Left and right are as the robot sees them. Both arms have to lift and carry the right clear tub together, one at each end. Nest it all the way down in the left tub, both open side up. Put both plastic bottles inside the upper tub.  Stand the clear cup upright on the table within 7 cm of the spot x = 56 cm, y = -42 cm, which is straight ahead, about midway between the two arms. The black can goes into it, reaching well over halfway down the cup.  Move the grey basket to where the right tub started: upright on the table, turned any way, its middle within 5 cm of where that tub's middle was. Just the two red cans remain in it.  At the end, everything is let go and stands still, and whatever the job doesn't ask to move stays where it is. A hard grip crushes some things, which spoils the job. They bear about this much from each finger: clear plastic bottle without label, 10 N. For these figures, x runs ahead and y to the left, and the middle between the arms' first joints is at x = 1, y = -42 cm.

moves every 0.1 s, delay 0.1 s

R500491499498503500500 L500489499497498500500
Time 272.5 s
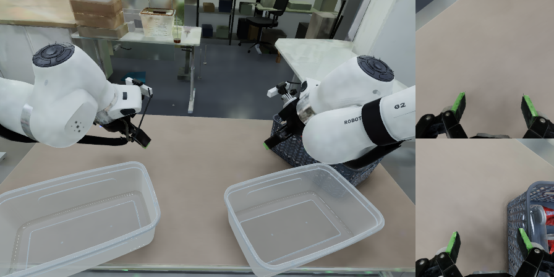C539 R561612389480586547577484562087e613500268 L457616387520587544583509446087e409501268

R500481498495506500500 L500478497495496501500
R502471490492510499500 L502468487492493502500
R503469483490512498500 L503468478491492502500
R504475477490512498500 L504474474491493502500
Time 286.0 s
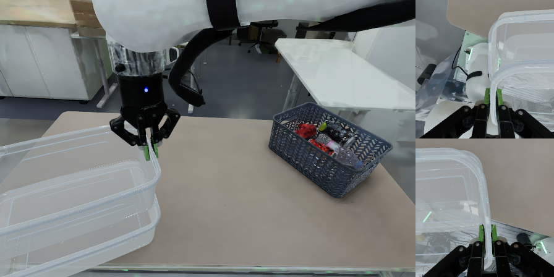C539 R479586338505599489591500542012e584510297 L402586312517592465591500542012e400518220

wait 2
R499507499 L498507499
R498515498 L496515498
R497525497 L495525499
R498529498 L496528499
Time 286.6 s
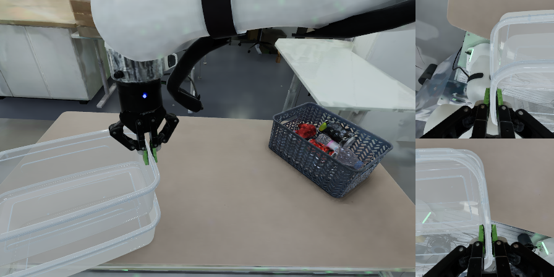C539 R478591337505599488591500542012e583510298 L401591311516592464591501542012e400518219

R500529499 L498529500
R500527499 L499527501
R500516500 L499516501
R500514500 L498513502
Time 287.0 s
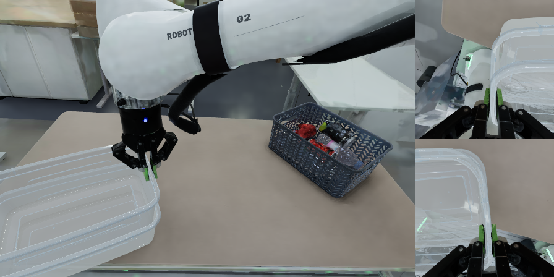C539 R477602337505599488591500542012e582511299 L400602310516592464591500542012e400518219

R500514500 L499513502
R501518499 L499518501
R501514500 L499513502
R501509500 L499508502
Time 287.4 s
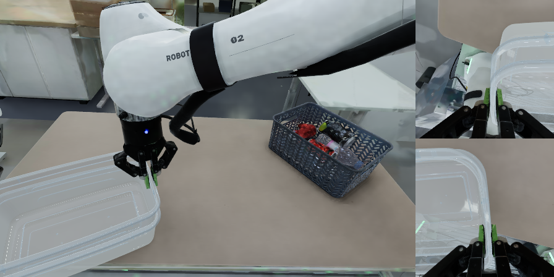C539 R477607337505599488591500542012e582512300 L400607310516592464591501542012e401518220

R500507500 L499507502
R500509500 L499508502
R500509500 L499508502
R501508500 L499508502
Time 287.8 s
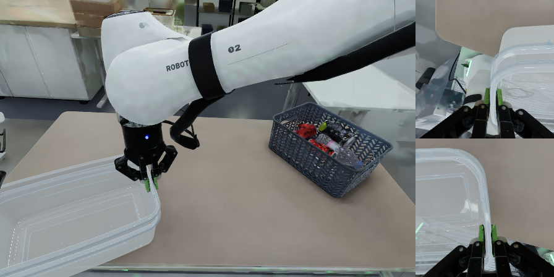C539 R477610337505599488591500542012e581512300 L400610310516592464591501542012e401517220

R501508499 L499508501
R501506499 L499505501
R501505500 L500504502
R501505500 L500503502
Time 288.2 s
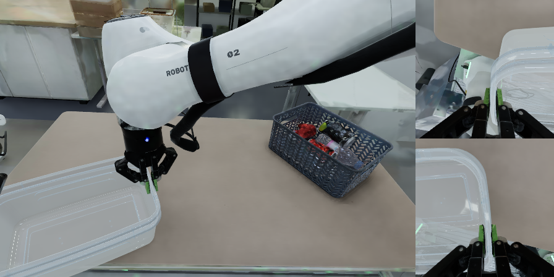C539 R477611337505599489591500542012e581513301 L400611310516592464591500542012e401517221

R501505500 L500503502
R501505500 L500503502
R501505500 L500503502
R501505500 L500503502
R501505500 L500503502
R501505500500501500522 L500503502501500500522
R501504500500501500522 L500502502501500500522
R501504500500500500521 L500502502501500500522
R498500498500499501512 L501501503501500499514
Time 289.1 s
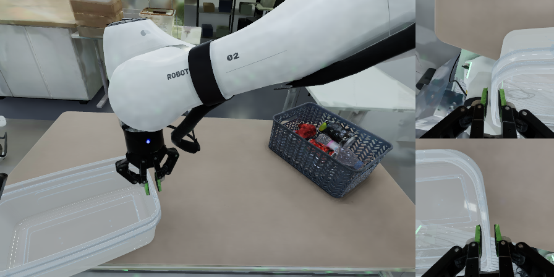C539 R477612337505599489591500541032e581513301 L400611310516592464591501542029e401517221

R500498498 L501500501500500499505
hold
hold
hold
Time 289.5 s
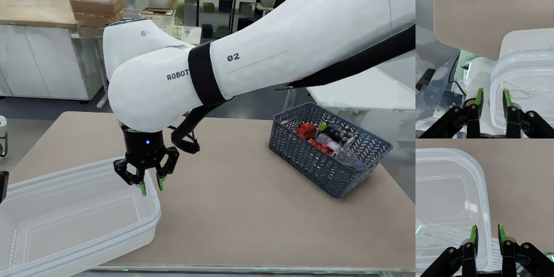C539 R477612337505599489591500542034e581512300 L400612310516592464591500542034e401517221

R500488500 L500488501
R500476500 L500476501
R503458500500501499500 L501457501501501500500
R505450501500502499500 L502449502502502500500
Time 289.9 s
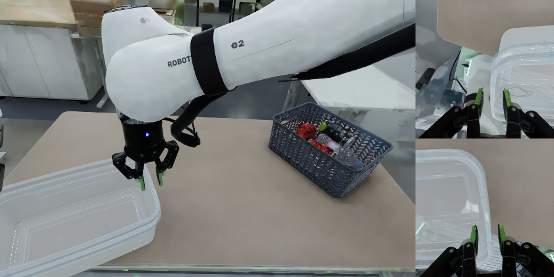C539 R478603337505599489591500541034e583511298 L400603311517592465591499541034e400518220

R514458505501506499500 L505455511506506499500
R522471509502509498500 L507467521509509497500
R529487512503510498500 L510483527512511497500
R529492512504511499500 L509489529513512497500
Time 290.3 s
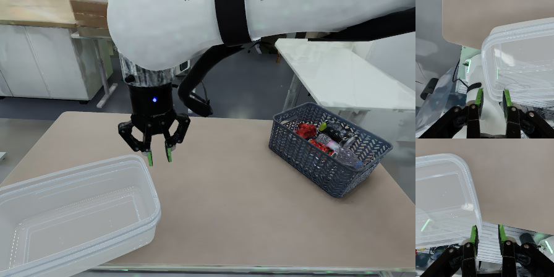C539 R487588341506600492596496528034e589506291 L403587321516596478596490527034e397519218

R531496512504511499500 L509496530514512496500
R531498512504512499500 L510499530514512496500
R530499512504512498500 L509501530514512496500
R530498513504511498500 L510501529514512496500
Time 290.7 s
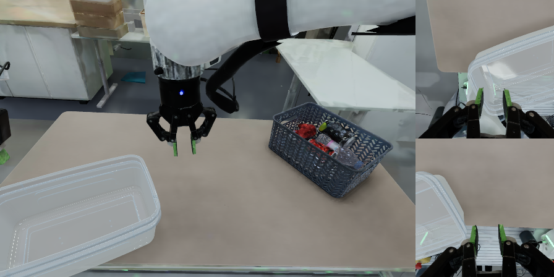C539 R499587346507600496599493513034e595503285 L407586333519598493598481508034e393520219

R530497513504511498500 L509500530514512496500
R531497514504512499500 L510500530514512496500
R531498513505512499500 L510501530514512496500
R531498512505512499500 L510501530514512495500
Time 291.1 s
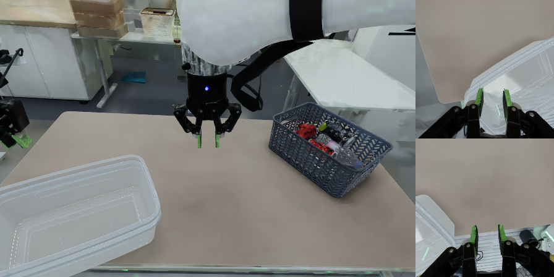C539 R512586351509600501599491494034e600501279 L411586346525596509596476486034e388520220

R531498513504511498540 L510500530514512496500
R531498514504511498540 L510500531514512496500
R530498514504512498540 L510501531514512496500
R530497513505512498540 L510501531514512495500
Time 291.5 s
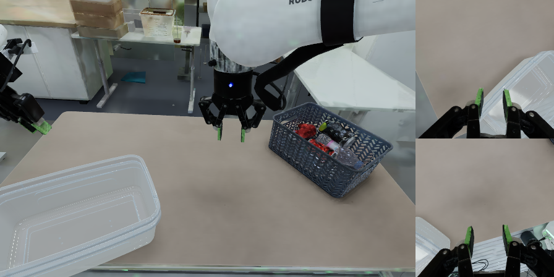C539 R525585356512599504597489476057e605500273 L415586359534591524590476463034e381520224

R531497513505511498530 L511500531514512496500
R531498514504511498520 L511500531514512496500
R531498514504512498511 L511500532514512496500
R531497514504512498500 L511500532514513495500
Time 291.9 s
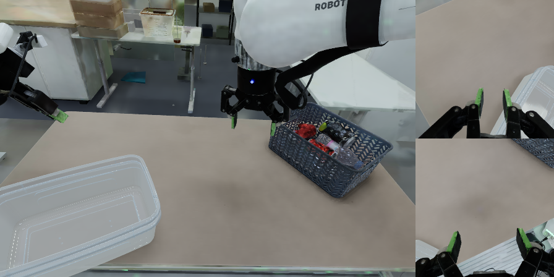C539 R538583362516598507590489459087e608500267 L419585372545582535580480443034e373519232

R531497513505511498500 L511500531514513495500
R531497513505511498500 L511499531514513496500
R530497513505512498500 L511499531514512496500
R530497514504512498500 L511499532513512495500
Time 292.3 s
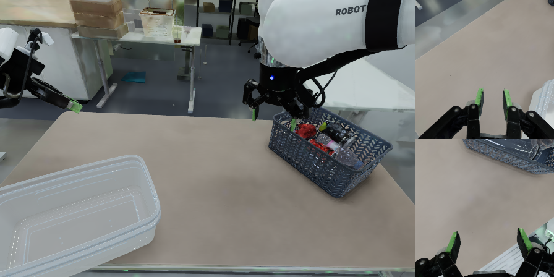C539 R552582367520597511581490443087e609500264 L424585385557571542567490426034e363520244

R530497514504511498500 L510500532514513495500
R531498514504511498500 L510499532514513496500
R531497513504512498500 L508498518508507497500
R531497514505512498500 L503499505502502498500
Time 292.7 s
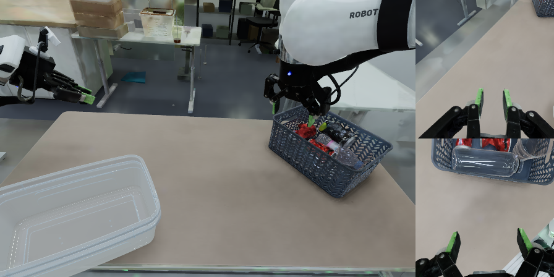C539 R565581372524596512569491429087e610501262 L428585397567560543554500416034e354524256

R531497514505511498500 L500499497
R531497513504511498500 L500499497
R531497513504512498500 L503499498
R530496514504512498500 L502498498
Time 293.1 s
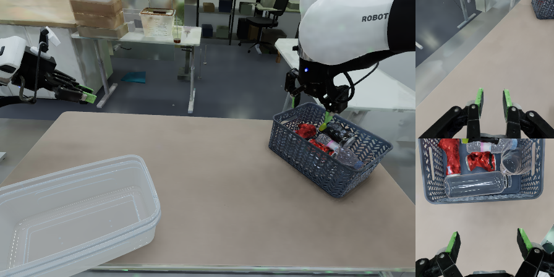C539 R579580378529595513555494417087e610501261 L427585396567560543554500416034e352525258

R528497513504510498500
R523497511503508498500
R518498508503507499500
R509499505502504499500
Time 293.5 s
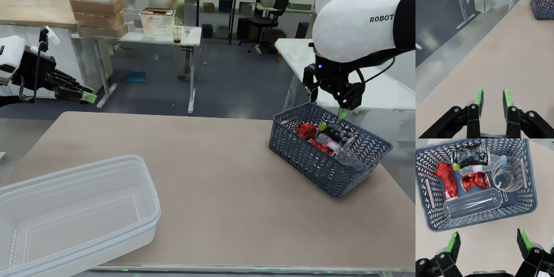C539 R589579382532594513543498410087e610501261 L428585396567560543554500416034e352525257

R509499505501503499500
R509499505501504499500
R511499505501504499500
R508499505501503499500
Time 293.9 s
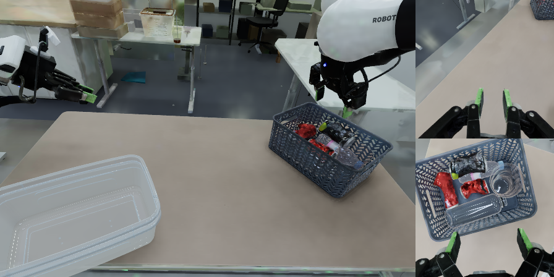C539 R593578383533593513539499408087e610501261 L428585396567560543554500416034e352525257

R506499504501502499500
R507499504501502499500
R507499504501503499500
R506499504501503499500
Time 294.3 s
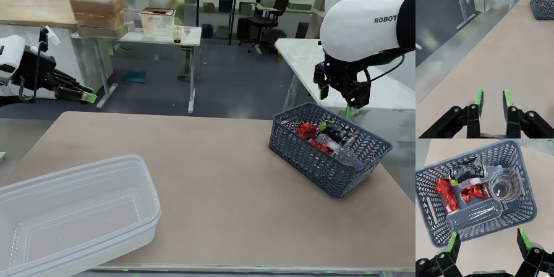C539 R595578384534593513536499407087e610501262 L428585396567560543554500416034e352525257

R503499504
R501499503
hold
hold
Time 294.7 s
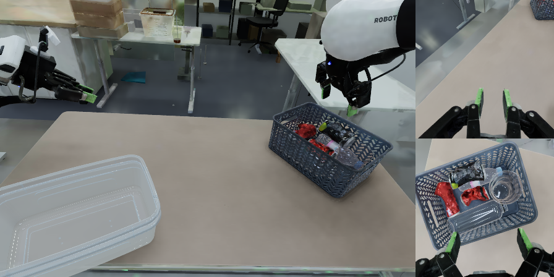C539 R596578385535593513535500406087e610501262 L428585396567560543554500416034e352525257

hold
hold
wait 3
R503508501500506497500
R507516502500513495500
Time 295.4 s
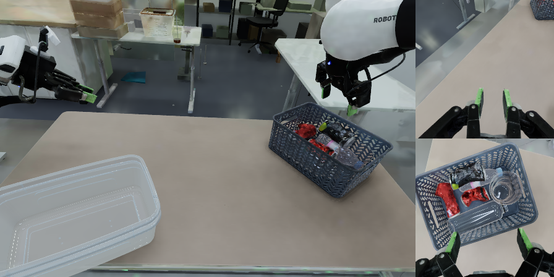C539 R597579385537592512531500405087e609500265 L428585396567560543554500416034e352525257

R508522504499515494500
R508520505499516494500
R508518504499516493500
R507519504500515493500
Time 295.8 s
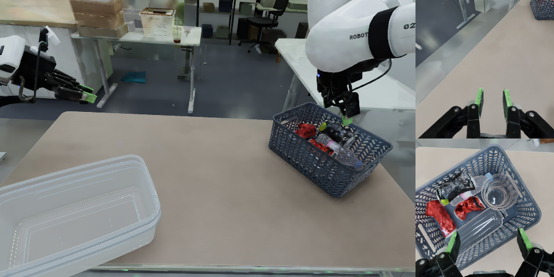C539 R600588386547588500507496400087e607500275 L428585396567560543554500416034e352525257

R508520505500515494500
R508519504499516494500
R507518504499516494500
R507519504499516494500
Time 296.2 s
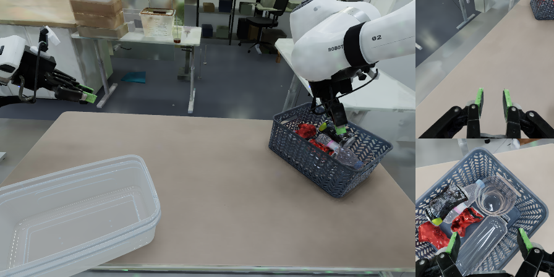C539 R604597387553584487482496402087e607502288 L428585396567560543554500416034e352525257

R509520501500516494500
R510519500499515493500
R510517499499513494500
R508514498499511496500
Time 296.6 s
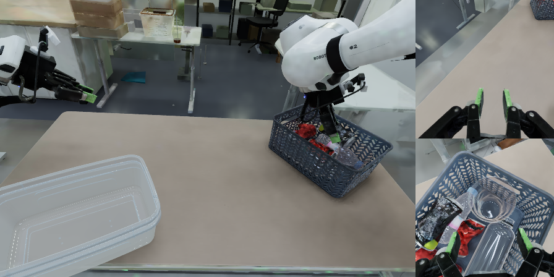C539 R608605387556578473460497408087e607505300 L428585396567560543554500416034e352525257

R507511498500509497500
R504507498500506498500
R503506498500504498500
R504504497500504499500
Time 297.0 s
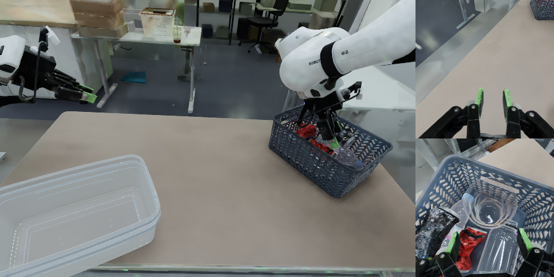C539 R611609386556576467451499413087e608507305 L428585396567560543554500416034e352525257

R504505497500504499500
R504506497500504499500
R503506497499504499500
R503505497499504499500
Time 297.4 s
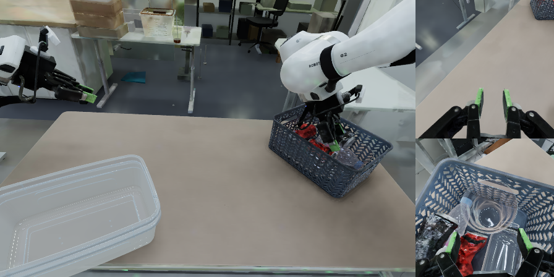C539 R612611385556575464446500416087e608508306 L428585396567560543554500416034e352525257

R501503499
hold
hold
hold
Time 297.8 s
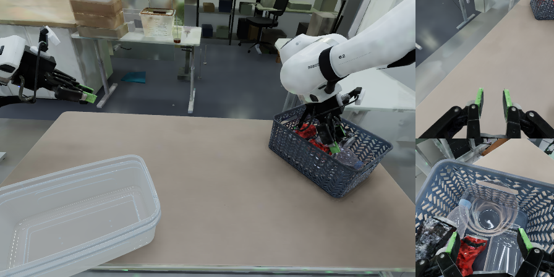C539 R613612384556574462444500417087e608508307 L428585396567560543554500416034e352525257

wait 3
R504505496
R509511494
R512516492
R511514494
R507508496
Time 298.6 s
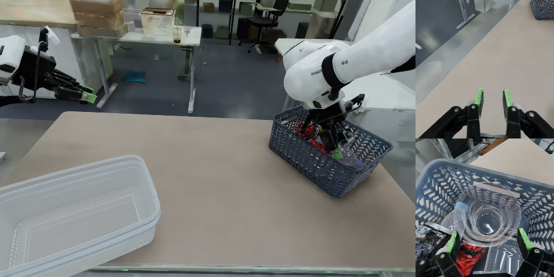C539 R616617382555574462444499417087e609508307 L428585396567560543554500416034e352525257

R506505496
R508504496
R509505496
R506503498
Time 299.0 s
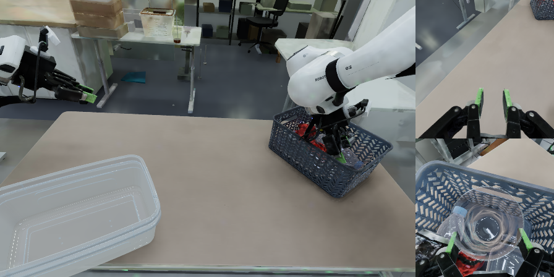C539 R619619380555574462444499417087e609507305 L428585396567560543554500416034e352525257

R505502498
R506501497
R508502496
R507502497
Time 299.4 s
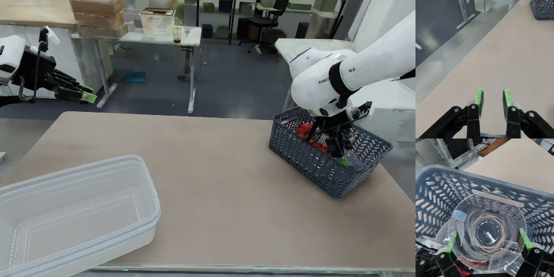C539 R621619378555574462444499417087e609507304 L428585396567560543554500416034e352525257

R504501499
hold
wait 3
R500491500
R500482500
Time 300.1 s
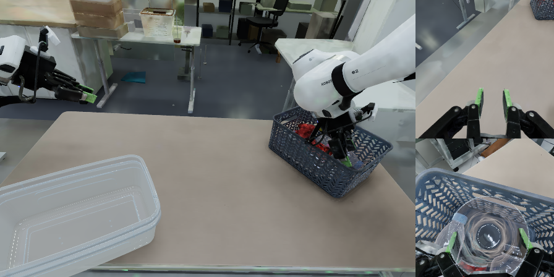C539 R622619378555574463444500417087e610506302 L428585396567560543554500416034e352525257

R499470500500498500500
R497466499500497500500
R494464500500492500500
R492463501499487500500
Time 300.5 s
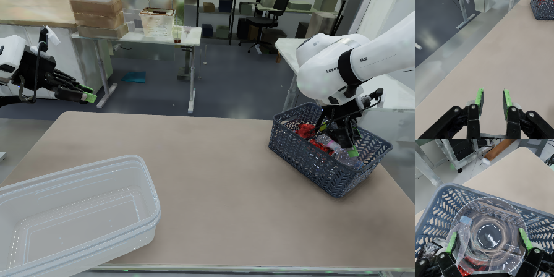C539 R621605379558575467450500413087e609504295 L428585396567560543554500416034e352525257

R491465502500484499500
R492468501500484499500
R492471501500484500500
R492471502500484500500
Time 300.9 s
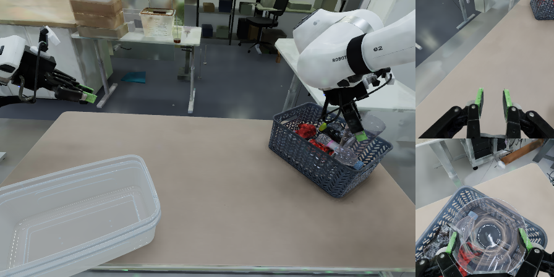C539 R617591380564574482473500404087e608501284 L428585396567560543554500416034e352525257

R493473502500485500500
R494477501500487500500
R497489501500493500500
R499498500
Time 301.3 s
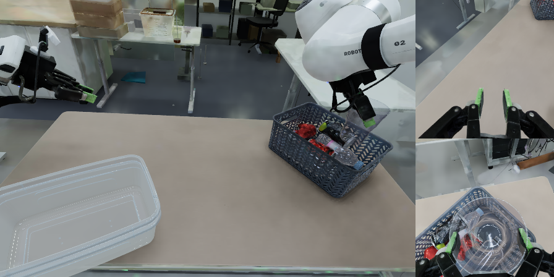C539 R615581381566574494491501400087e607500276 L428585396567560543554500416034e352525257

R500503501
hold
hold
hold
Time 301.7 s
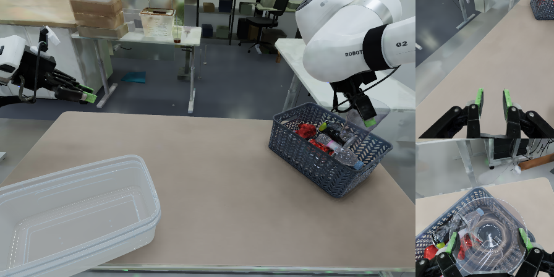C539 R615582381567574494491500400087e607500275 L428585396567560543554500416034e352525257

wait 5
R488499503500498500500
R475499506500495500500
R466500507500494500500
R468500507500494500500
R469499508499494500500
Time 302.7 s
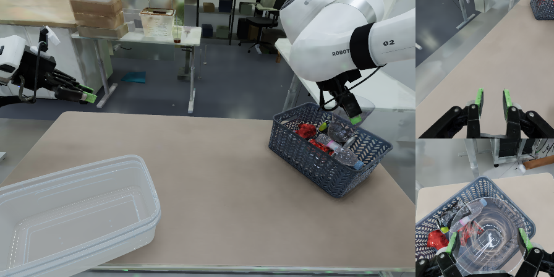C539 R603582384567575499499500400087e606501279 L428585396567560543554500416034e352525257

R468499508499494500500
R468499508500494499500
R469499508501493500500
R468499507500493500500
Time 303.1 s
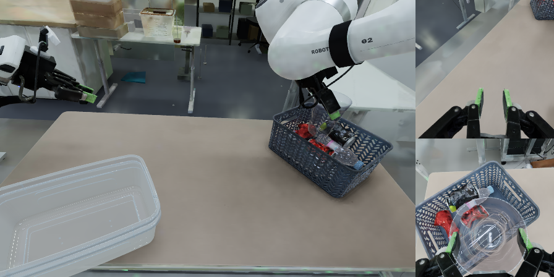C539 R589581388567574506509500400087e604502284 L428585396567560543554500416034e352525257

R468499508500494500500
R468500509500494499500
R468500508500494500500
R468499507500494500500
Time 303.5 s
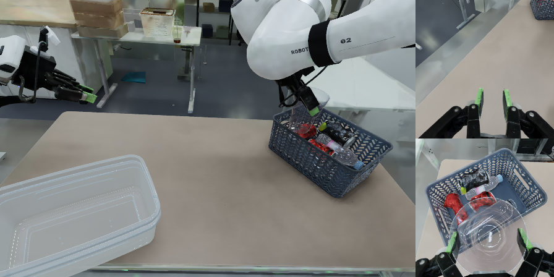C539 R576582392566574513518500402087e601503290 L428585396567560543554500416034e352525257

R469499507500494500500
R468503508499494499500
R468505508499494500500
R469507508500494500500
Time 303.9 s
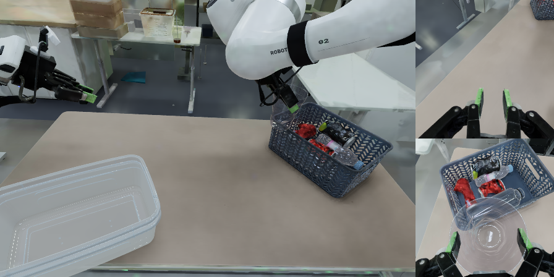C539 R562583395564575518527500404087e598506296 L428585396567560543554500416034e352525257

R470508508500494500500
R470511507500494500500
R469513508500494500500
R471514507501494500500
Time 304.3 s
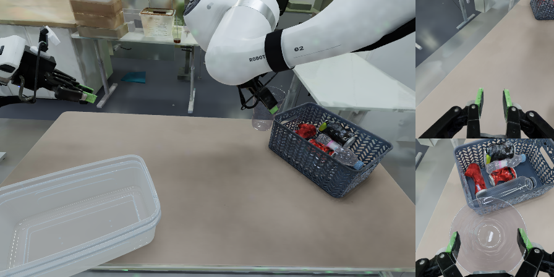C539 R550587399562575524536499407087e593509303 L428585396567560543554500416034e352525257

R471515507501494500500
R472516507500494500500
R472516508500495500500
R471516508500494500500
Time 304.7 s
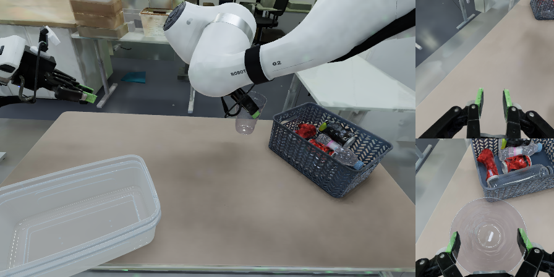C539 R538594402560574529544500410087e588514309 L428585396567560543554500416034e352525257

R471515507500494500500
R471515507500494500500
R471515508500495500500
R472516508500494500500
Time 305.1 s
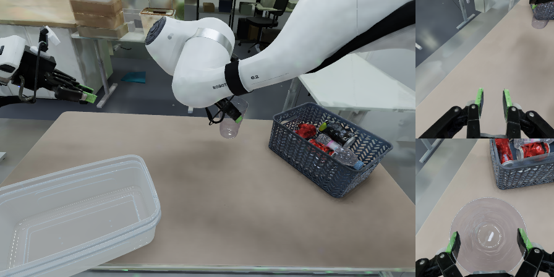C539 R524602406557574535552500415087e581521316 L428585396567560543554500416034e352525257

R473517508500494500500
R478521506500495500500
R483523505500497500500
R490516503
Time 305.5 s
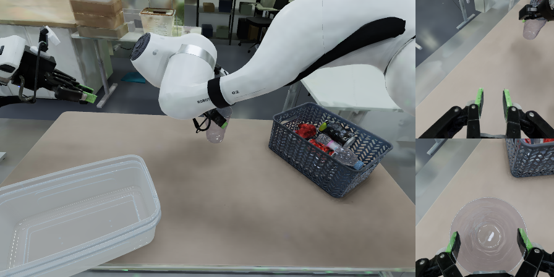C539 R517611408555574538557499418087e577526319 L428585396567560543554500416034e352525257

R495512502
R497512500
R497516500
R498514501
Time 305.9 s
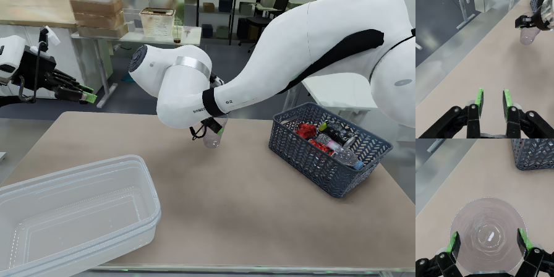C539 R515617408555574538557499418087e575529321 L428585396567560543554500416034e352525257

R499507501
R498505499
R496506497
R495507497
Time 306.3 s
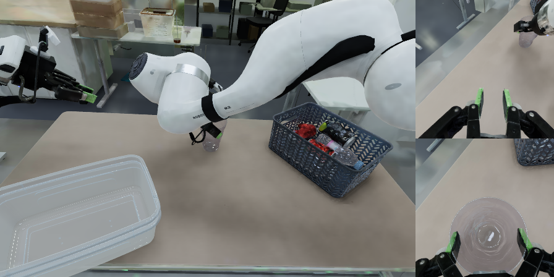C539 R515619408555574538557499418087e574531321 L428585396567560543554500416034e352525257

R496506498
R496504498
R497502499
hold
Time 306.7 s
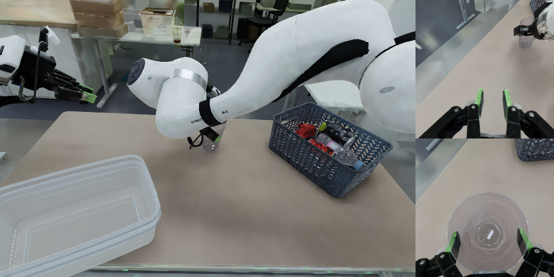C539 R514621407555574538557500418087e573532322 L428585396567560543554500416034e352525257

hold
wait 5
R493495495
R487489490
R482477485
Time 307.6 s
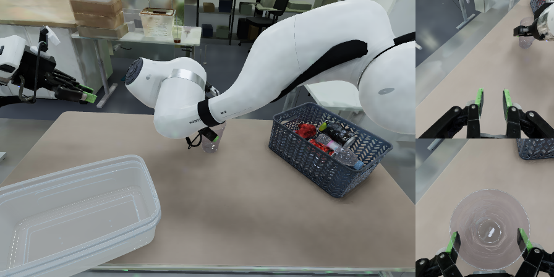C539 R511619406555574539558500418087e572531320 L428585396567560543554500416034e352525257

R483469485
R489456488499499499500
R495449490
R511459491497495497500
